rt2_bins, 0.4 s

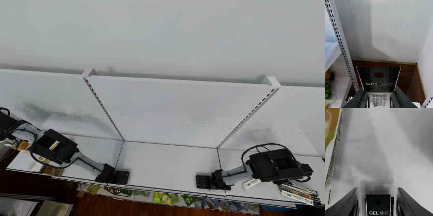R 60 -662 25, 11 -24 -96, -93 -38 -1, 41. L 133 881 316, -3 96 -28, 100 3 -1, 24. Camera -121 -12 882, 62 3 -78, 5 -100 0

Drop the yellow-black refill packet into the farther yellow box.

0 127 128 128 128 128 128 149 127 130 102 129 128 128 220
